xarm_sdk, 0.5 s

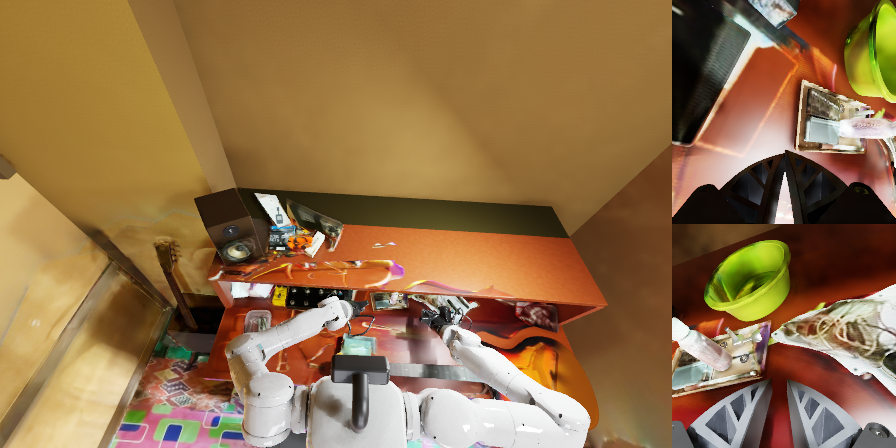R 408 -323 70, 74 27 -61, 6 -94 -34, 12. L 417 -57 64, 42 -48 -77, 22 -77 60, 9. Camera -86 56 1251, 63 1 -78, 4 -100 2
right.set_servo_cartesian([407.6, -323.1, 70.4, -150.8, -45.5, -18.3])
right.set_gripper_position(113)
left.set_servo_cartesian([417.2, -57.2, 63.7, 142.1, -12.5, 25.5])
left.set_gripper_position(87)

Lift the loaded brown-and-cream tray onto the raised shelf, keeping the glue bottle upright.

right.set_servo_cartesian([416.3, -314.4, 62.7, -151.2, -43.9, -18.6])
right.set_gripper_position(106)
left.set_servo_cartesian([427.2, -75.2, 56.1, 146.8, -19.1, 24.2])
left.set_gripper_position(81)
